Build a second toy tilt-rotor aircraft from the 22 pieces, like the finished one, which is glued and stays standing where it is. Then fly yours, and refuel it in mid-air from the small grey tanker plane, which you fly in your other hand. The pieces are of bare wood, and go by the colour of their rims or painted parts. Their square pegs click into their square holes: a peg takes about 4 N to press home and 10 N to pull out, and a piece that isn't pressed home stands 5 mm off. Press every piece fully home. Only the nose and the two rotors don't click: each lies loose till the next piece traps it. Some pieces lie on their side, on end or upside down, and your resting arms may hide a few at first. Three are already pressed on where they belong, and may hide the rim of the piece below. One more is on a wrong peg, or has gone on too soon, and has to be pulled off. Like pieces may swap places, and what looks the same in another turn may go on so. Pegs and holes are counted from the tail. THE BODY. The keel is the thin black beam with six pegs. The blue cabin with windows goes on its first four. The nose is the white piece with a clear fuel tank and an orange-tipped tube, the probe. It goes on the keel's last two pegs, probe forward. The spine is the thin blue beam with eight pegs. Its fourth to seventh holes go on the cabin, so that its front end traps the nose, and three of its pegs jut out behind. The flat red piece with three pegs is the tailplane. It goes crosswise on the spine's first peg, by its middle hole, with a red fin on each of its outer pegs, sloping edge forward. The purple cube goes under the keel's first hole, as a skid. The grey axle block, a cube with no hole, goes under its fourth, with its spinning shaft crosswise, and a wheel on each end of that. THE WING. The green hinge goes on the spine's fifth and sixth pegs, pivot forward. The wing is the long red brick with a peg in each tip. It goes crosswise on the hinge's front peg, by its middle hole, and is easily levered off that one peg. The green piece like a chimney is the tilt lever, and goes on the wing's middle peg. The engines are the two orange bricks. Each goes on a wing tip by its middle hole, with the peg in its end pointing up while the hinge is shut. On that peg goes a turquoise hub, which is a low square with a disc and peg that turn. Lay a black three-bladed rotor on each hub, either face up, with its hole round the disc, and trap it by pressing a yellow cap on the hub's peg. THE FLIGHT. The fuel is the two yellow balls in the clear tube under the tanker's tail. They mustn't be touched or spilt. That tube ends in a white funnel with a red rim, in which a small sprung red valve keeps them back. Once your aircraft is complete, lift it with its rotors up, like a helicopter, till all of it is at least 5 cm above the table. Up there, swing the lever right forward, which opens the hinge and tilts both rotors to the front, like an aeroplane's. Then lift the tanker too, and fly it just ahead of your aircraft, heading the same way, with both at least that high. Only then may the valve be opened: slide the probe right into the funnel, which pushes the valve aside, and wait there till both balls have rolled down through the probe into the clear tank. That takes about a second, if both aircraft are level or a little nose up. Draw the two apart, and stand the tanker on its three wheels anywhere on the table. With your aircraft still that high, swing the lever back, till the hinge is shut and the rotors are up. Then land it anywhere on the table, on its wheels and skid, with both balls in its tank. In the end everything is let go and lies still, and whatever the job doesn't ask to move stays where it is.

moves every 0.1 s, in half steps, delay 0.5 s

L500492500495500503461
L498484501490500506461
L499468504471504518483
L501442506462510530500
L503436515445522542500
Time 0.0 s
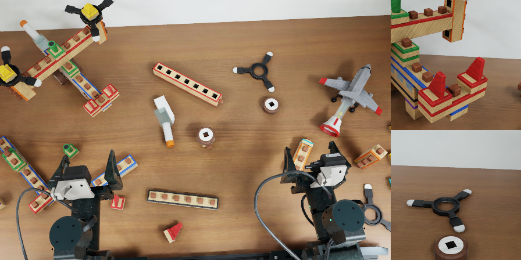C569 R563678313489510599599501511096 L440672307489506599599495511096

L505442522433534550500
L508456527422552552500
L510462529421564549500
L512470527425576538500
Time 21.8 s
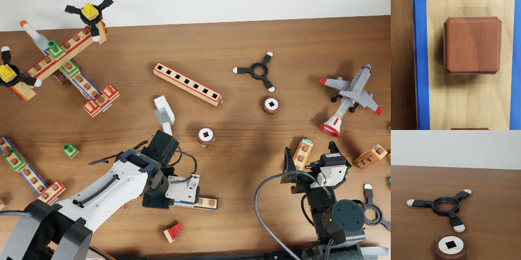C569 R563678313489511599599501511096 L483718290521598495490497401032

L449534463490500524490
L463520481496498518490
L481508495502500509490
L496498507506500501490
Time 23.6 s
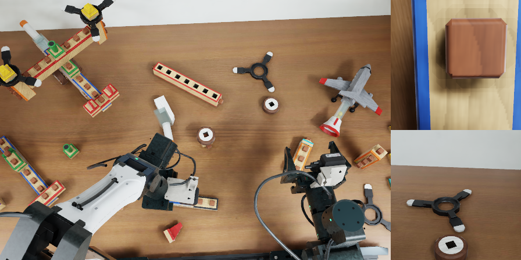C569 R563678313489511599599501511096 L483719290522597497490499401054

L507432524510498494500
L508402535514500493500
L507404530512500493500
L498424516507500496500
L494456499500502500500
L495470497498502500500
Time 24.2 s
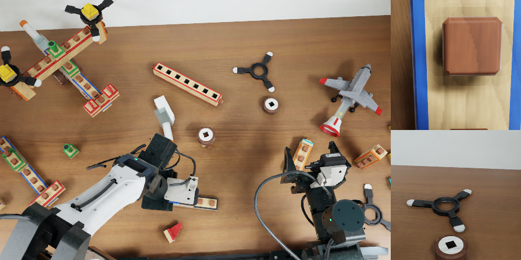C569 R563678313489511599599501511096 L483718289522597496490499401054

L499476504
L504476511505502497500
L505476514507502496500
L505476514507502496500
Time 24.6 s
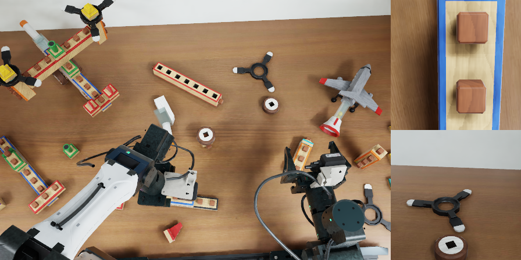C569 R563678313489511599599501511096 L482707290522597497491499400054

L505476514507502496500
L505476514507502496500
L505480514505502497500
L504490507
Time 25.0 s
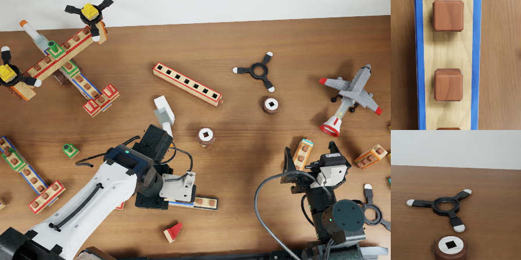C569 R563678313489511599599501511096 L481706288521598494491496400054

L501496502
hold
hold
hold
hold
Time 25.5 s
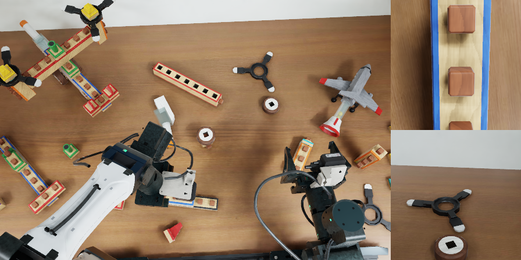C569 R563678313489511599599501511096 L482703290522597497490499401054

hold
hold
L503488507502500499500
L505476515507498497500
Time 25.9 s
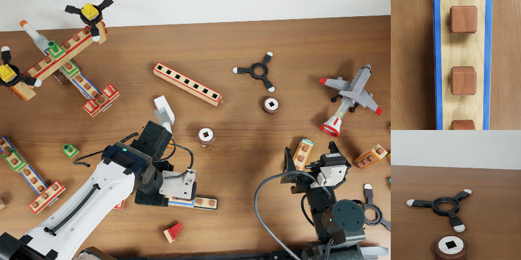C569 R563678313489511599599501511096 L482703290522597497490499401054

L505470530504490499500
L504470536500484502500
L508470563492464506500
L511478585488446509500
L510484605485426511500
L504486612485412513500
L498492615484404515500
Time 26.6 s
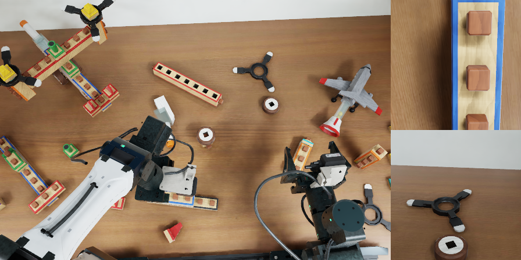C569 R563678313489511599599501511096 L482699293523597499491501400054

L493498616484398515500
L488508614484394515500
L483514615484392515500
L478524612486390515500
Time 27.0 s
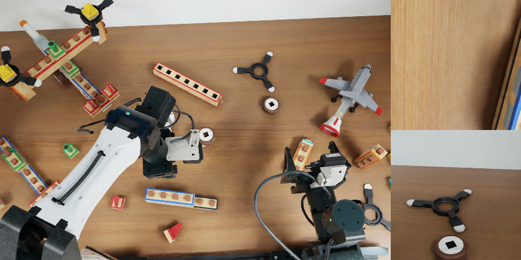C569 R563678313489511599599501511096 L485693308522598500516496401054

L474530611486390515500
L467538607486388515500
L463544606488388516500
L457552595490388516500
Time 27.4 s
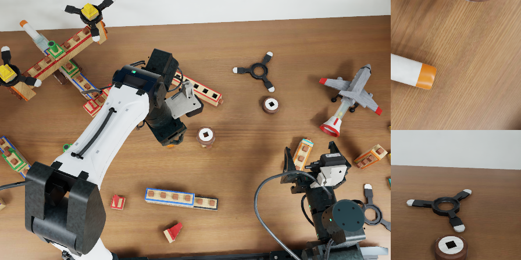C569 R563678313489511599599501511096 L485690331517599501565490425054

L456556584492390517500
L456554564492400515500
L458552550492410515500
L464542533492428515500
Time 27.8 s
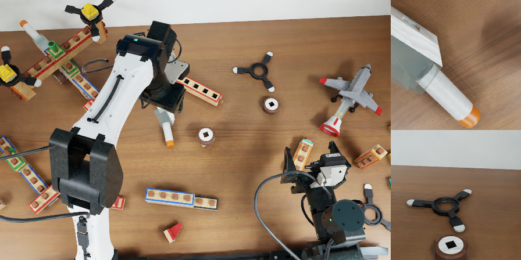C569 R563678313489511599599501511096 L482693348512599502592490463054

L470536522493444513500
L477532509493460511500
L481528502495470511500
L484526498495480511500
